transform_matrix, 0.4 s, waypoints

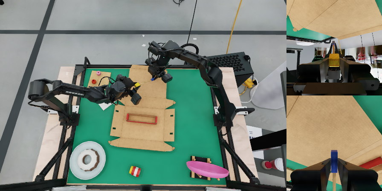R 230 -48 112, -26 32 -91, -77 -63 0, 11. L 149 53 169, 58 -69 -43, 77 64 1, 22. Camera -284 9 1012, 40 1 -91, 1 -100 -1
right matrix: 0.575 -0.774 -0.264 0.230 -0.705 -0.633 0.320 -0.048 -0.415 0.003 -0.910 0.112; gripper: 0.011
left matrix: -0.264 0.770 0.581 0.149 0.335 0.638 -0.693 0.053 -0.904 0.012 -0.426 0.169; gripper: 0.022

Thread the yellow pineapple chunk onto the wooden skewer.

right matrix: 0.574 -0.774 -0.268 0.230 -0.706 -0.633 0.317 -0.047 -0.415 0.007 -0.910 0.112; gripper: 0.000
left matrix: -0.263 0.771 0.580 0.153 0.331 0.636 -0.697 0.048 -0.906 0.009 -0.423 0.167; gripper: 0.018
